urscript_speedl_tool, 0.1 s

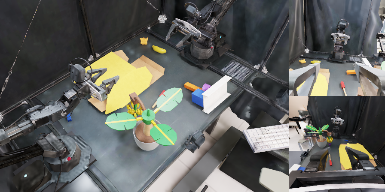R 126 645 844, -71 10 -70, -71 -5 70, 53. L -131 613 606, 68 -1 73, 73 -10 -68, 63. Camera 918, 0 78 63, 100 0 0

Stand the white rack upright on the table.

speedl(in_tool([-0.076, -0.041, 0.025, 0.20, -0.49, -0.48]), a=5) # right
rq_move(45) # right
speedl(in_tool([0.000, 0.000, 0.000, 0.00, 0.00, 0.00]), a=5) # left
rq_move(0) # left
